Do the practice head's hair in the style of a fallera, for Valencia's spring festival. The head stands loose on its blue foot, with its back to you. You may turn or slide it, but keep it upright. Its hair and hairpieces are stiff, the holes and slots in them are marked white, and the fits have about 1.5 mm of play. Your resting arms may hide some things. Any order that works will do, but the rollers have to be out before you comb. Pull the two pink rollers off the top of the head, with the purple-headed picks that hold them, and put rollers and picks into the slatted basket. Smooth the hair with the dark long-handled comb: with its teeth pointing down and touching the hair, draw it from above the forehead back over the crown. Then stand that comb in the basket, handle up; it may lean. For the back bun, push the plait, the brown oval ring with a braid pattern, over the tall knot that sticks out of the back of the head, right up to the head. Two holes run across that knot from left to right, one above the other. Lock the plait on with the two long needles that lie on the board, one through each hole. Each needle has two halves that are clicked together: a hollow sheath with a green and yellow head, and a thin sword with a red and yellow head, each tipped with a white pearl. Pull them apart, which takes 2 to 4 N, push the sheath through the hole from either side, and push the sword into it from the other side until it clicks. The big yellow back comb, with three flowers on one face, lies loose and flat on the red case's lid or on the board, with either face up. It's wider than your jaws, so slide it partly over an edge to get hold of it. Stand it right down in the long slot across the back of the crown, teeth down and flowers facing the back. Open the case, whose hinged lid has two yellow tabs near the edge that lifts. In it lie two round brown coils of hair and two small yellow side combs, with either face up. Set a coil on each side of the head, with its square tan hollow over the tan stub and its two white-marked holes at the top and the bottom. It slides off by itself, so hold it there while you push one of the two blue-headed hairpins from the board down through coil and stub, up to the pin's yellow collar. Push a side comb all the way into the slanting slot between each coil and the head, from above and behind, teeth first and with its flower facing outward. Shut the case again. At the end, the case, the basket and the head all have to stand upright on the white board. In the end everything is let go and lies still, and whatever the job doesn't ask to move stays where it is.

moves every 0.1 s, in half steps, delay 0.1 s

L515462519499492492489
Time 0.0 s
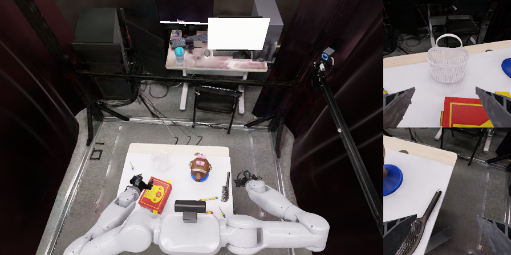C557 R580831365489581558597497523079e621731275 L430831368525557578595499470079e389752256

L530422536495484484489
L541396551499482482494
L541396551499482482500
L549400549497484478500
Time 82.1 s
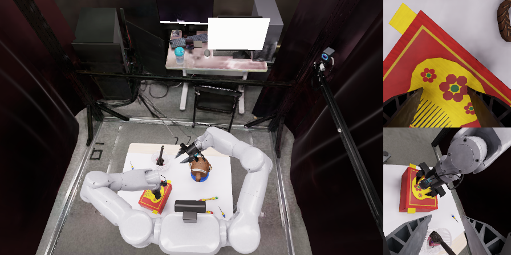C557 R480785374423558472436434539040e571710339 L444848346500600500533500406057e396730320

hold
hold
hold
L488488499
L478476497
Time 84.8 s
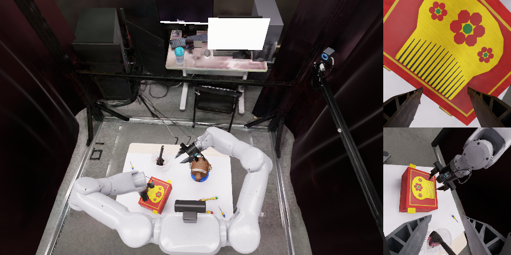C557 R480785374423558472436434539040e571710339 L425849343500600500533500406057e389723311

L502504502
hold
L502500502
hold
hold
hold
hold
L502498502
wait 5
L504500502
L510500503
L514500503
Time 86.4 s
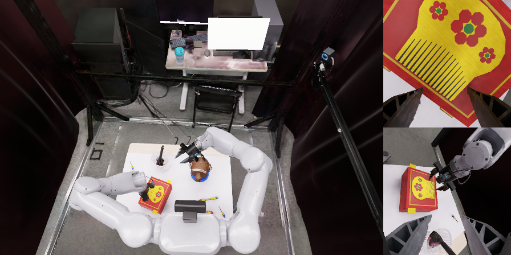C557 R480785374423558472436434539040e571710339 L426849344500600500533500406057e389724311

L510500501
L508500501
L510500501
L514500501
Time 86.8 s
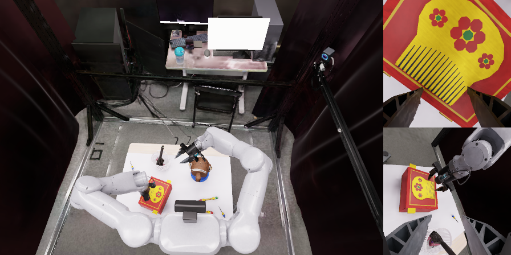C557 R480785374423558472436434539040e571710339 L427849344500600500533500406057e390724312

L510500499
L510500501
L512500501
L514500503
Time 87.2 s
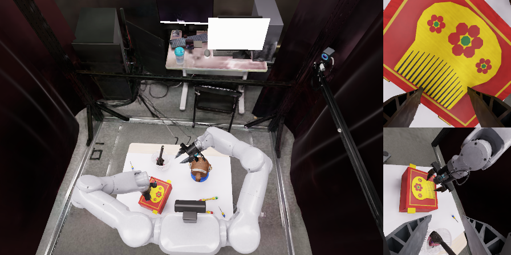C557 R480785374423558472436434539040e571710339 L429849344500600500533500406057e391724313

L510502501
L510502501
L512500501
L512500501
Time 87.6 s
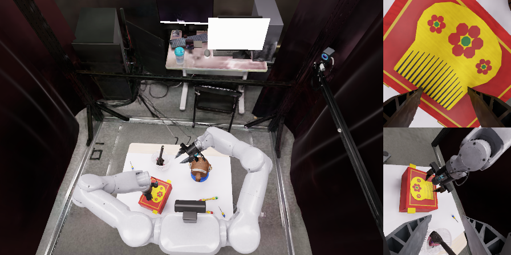C557 R480785374423558472436434539040e571710339 L431849344500600500533500406058e391725315

L510500501
L510500501e509494515
L512500501e511494517
L512500501
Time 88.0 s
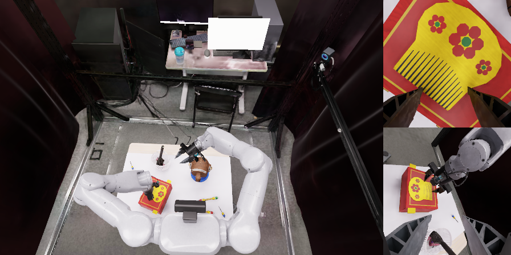C557 R480785374423558472436434539040e571710339 L433849345500600500533500406058e393724316

L510500501
L510500501
L512500501
L514500501
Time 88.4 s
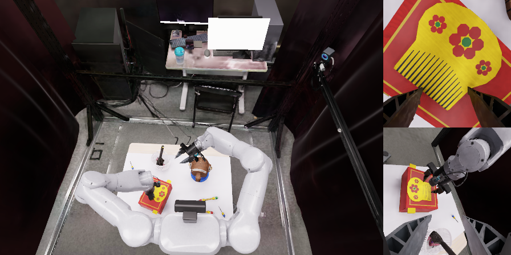C557 R480785374423558472436434539040e571710339 L435849345500600500533500406058e394724318

L510500501
L510500501
L512500501
L514500501
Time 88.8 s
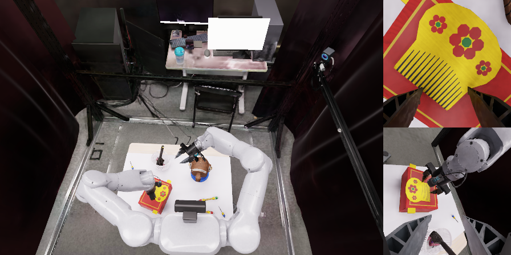C557 R480785374423558472436434539040e571710339 L436849345500600500533500406058e394724319

L510502499e511494515
L510502499e513492515
L510500501
L514498501
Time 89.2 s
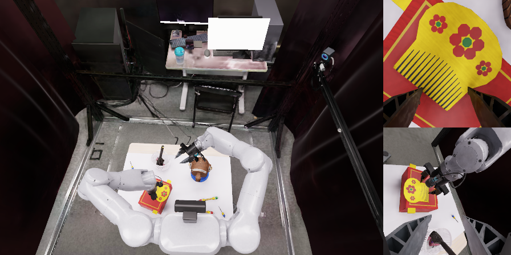C557 R480785374423558472436434539040e571710339 L439849345500600500533500406058e396724321

L510500501
L510500501
L512500501
L514500503
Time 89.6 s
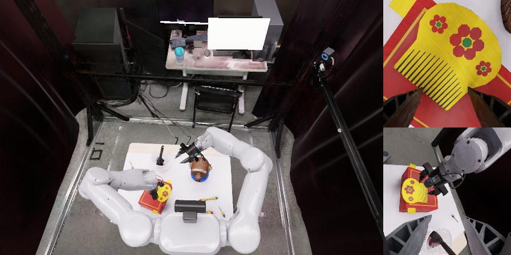C557 R480785374423558472436434539040e571710339 L440849346500600500533500406058e397724322

L510500501
L508500501e513494513
L510502501e515494517
L512500503
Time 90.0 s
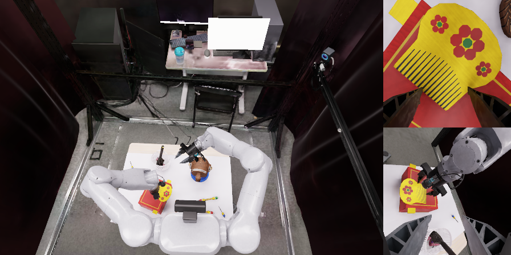C557 R480785374423558472436434539040e571710339 L442849346500600500533500406058e398724324

L508500503
L504500502
hold
hold
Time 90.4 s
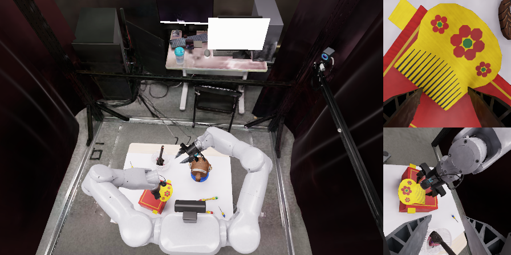C557 R480785374423558472436434539040e571710339 L443849346500600500533500406058e398722323

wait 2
L492472499
L484444497500500498500
L476426500507496486500
L472420500512492477500
L472422500514488473500
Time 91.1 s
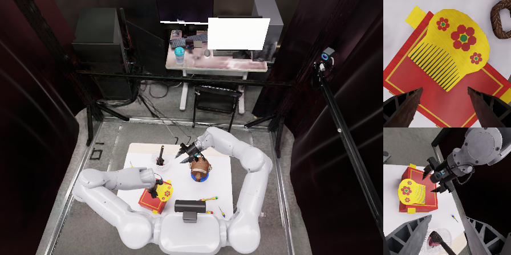C557 R480785374423558472436434539040e571710339 L440838346506600502533500406058e392719313

L476426502516486469500
L478428503516486467500
L484428505516484465500
L483420509519480461500e526628325
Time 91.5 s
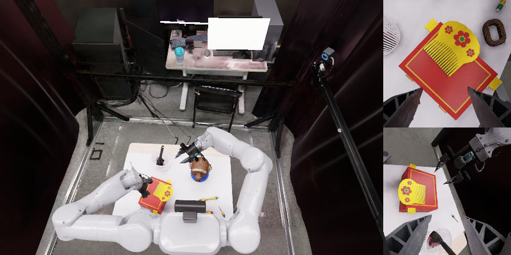C557 R480785374423558472436434539040e571710339 L434824344524597511538501407058e381728280

L471422508520480463500
L466430500516486469500
L468432500514486469500
L468432502514486469500
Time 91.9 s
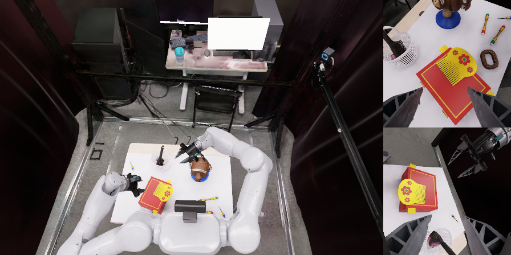C557 R480785374423558472436434539040e571710339 L430808346546585526548501412058e387745254

L466432500516486471500e525510452
L478460501509492485500e512498473
L488492497
hold
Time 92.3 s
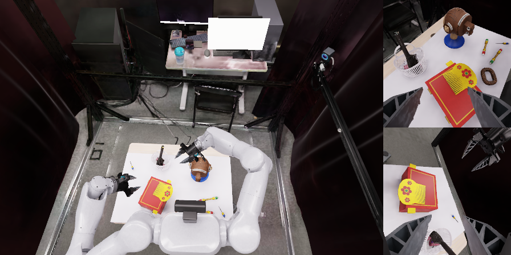C557 R480785374423558472436434539040e571710339 L425798346556575536554500416058e391748246

hold
hold
R498510494502504504483
R499522490506508506483
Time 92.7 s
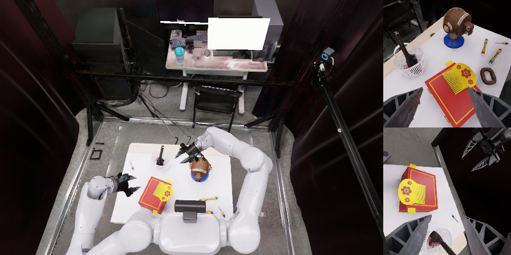C557 R480785374423557473437433539036e572710339 L425798346556575536554500416058e391748246

R499528486506508506490
R499526488506508506500
R499526488506508506500e537534490
R499526486506508506500e539536489
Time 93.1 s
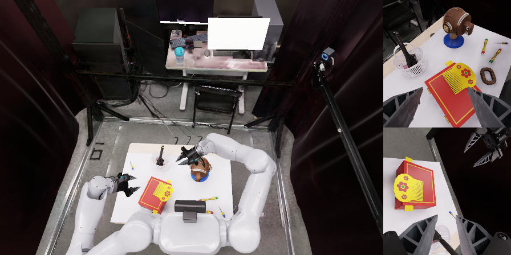C557 R479790372420556480441429538023e577713337 L425798346556575535554500416058e391748246

R499524486505510508500
R499526486505510508500
R499526486506508506500
R499526486506508506500
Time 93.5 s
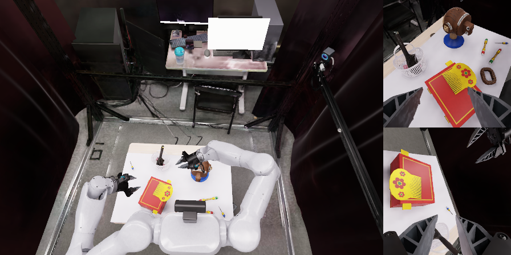C557 R479796370416553488447424538023e583719335 L425798346556575535554500416058e391748246

R499526488508508507500
R499528486506508506500
R499528486506510506500
R501530486506510506500
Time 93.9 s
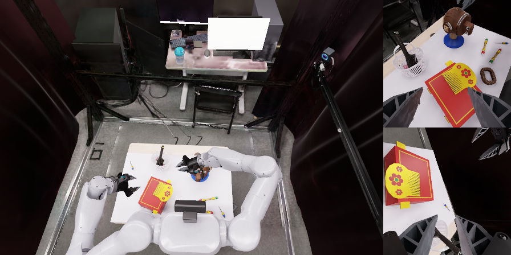C557 R478801368413550497453420536023e586723334 L425798346556575535554500416058e391748246

R501530484506508506500
R501530486506508504500
R499528484506508504500
R499528484506508506500
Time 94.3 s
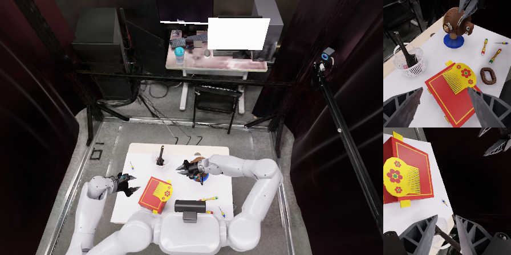C557 R478806366411546505458416534023e588728333 L425798346556575535554500416058e391748246

R499530484506508506500
R499530486506508506500
R499528484506508506500
R499530484506508506500
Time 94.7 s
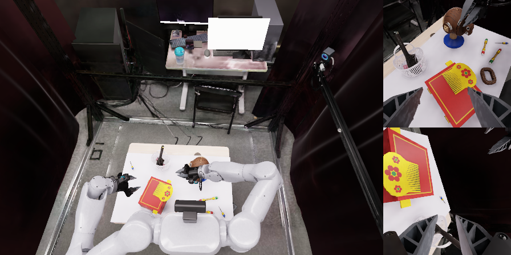C557 R477811364410541513464412531023e589733331 L425798346556575535554500416058e391748246

R499530484506508506500
R499530484506508504500
R499530484506508504500
R499530484506508506500
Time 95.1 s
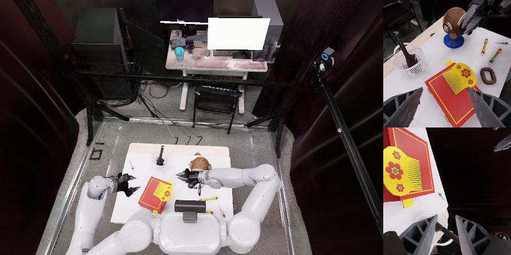C557 R477817362409537521470409528023e589739330 L425798346556575535554500416058e391748246

R497532484506508506500
R497532484506508504500
R497530484508508507500
R499530484508508507500
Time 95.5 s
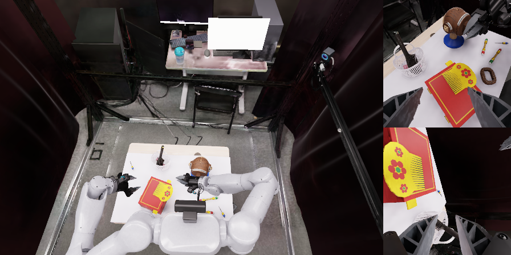C557 R477822360409531528475406525023e588745329 L425798346556575535554500416058e391748246

R499532484506508504500
R497530484506508504500
R497530484506508506500
R497532484506508506500
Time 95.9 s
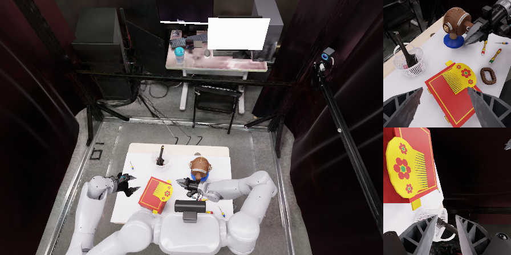C557 R476827358410526535481404521023e586752327 L425798346556575535554500416058e391748246

R497532486508508505500
R495528486508506505500
R495528486506506506500
R497528486506508506500e487544477
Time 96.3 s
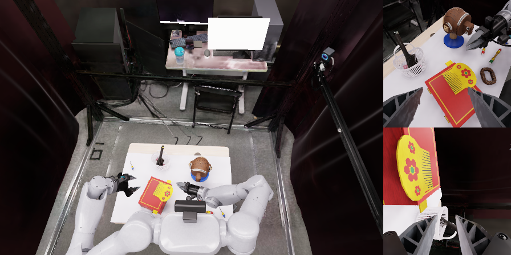C557 R476833356411520542486402516023e583759325 L425798346556575535554500416058e391748246

R497530484508508507500
R497530486506508506500
R497528486506508504500
R497522488506508504500
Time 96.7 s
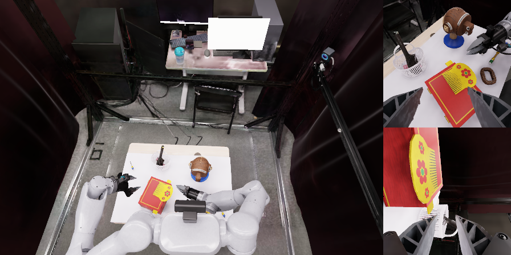C557 R476839353414513548491401511023e580768320 L425798346556575535554500416058e391748246

R497520488504506504500
R497518490504504504500
R497516492504504502500
R497516492504504502500
